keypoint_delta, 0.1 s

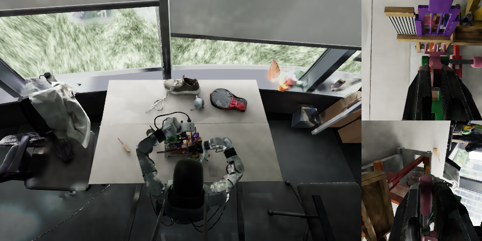R 67 1005 335, -87 49 -6, -49 -87 -4, 12. L 48 981 411, 43 90 3, 5 1 -100, 9. Camera 1154, 2 89 46, 100 -2 0

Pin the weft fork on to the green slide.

R500500505493489501505511502 L500500500499500508500500491
